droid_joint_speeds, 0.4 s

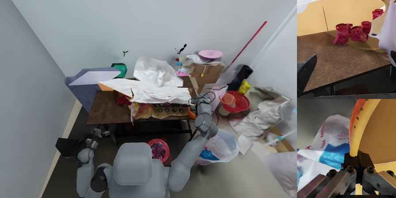R joints 62 54 -143 51 59 -12 -66, 564 -558 135, 2 -18 -98, 89 -44 10, 3. L joints 97 -64 -72 -135 -38 32 25, 423 341 212, 95 -22 -24, -23 -97 -2, 100. Camera -77 -66 1216, 63 1 -78, 1 -100 -1

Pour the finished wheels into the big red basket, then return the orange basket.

[-0.46, 0.03, 0.12, -0.58, 0.03, 0.32, 0.03, 1.00, 0.00, 0.00, 0.00, 0.00, 0.00, 0.00, 0.00, 0.00]
